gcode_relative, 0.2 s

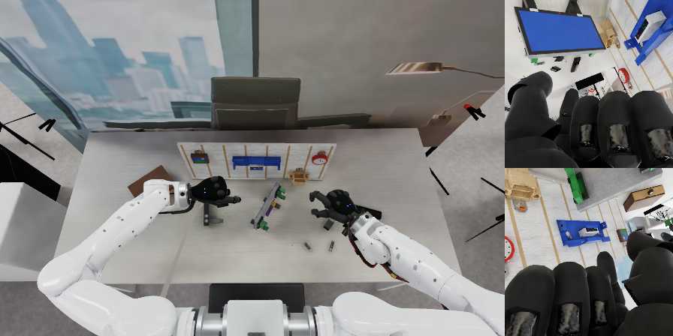R 363 -197 277, 3 85 -53, -98 -7 -16, 22, tips -17 -132 192, -8 -159 191, -19 -118 105, -9 -115 98, 5 -116 88. L 392 77 255, -16 -49 -86, 42 -82 38, 22, tips -17 141 198, -11 164 191, -13 122 113, 1 121 103, 13 122 90. Camera 22 -5 1233, 45 1 -89, -2 -100 -2

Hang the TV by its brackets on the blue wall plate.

T1 G91 G1 X-2.4 Y-5.5 Z3.4 A0.9 B0.6 C-1.8 S24.9
T2 G91 G1 X2.9 Y-15.0 Z-7.2 A3.4 B-3.8 C-6.1 S23.2
